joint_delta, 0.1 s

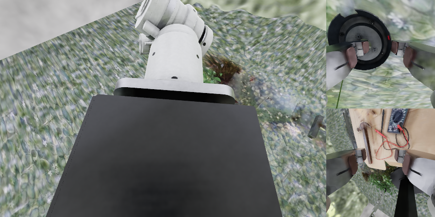R joints 66 58 99 92 -16 47 48, 519 -312 863, 35 30 -89, -68 -57 -46, 101. L joints -54 -43 146 -44 -37 -9 86, -125 815 19, -9 6 -99, -86 49 11, 68. Torso joints 27. Base. Head 95 62. Camera -4 64 1236, -4 47 -88, 100 9 0

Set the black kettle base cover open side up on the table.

R500500500500500500500499 L500500500500500500500498 B500500500
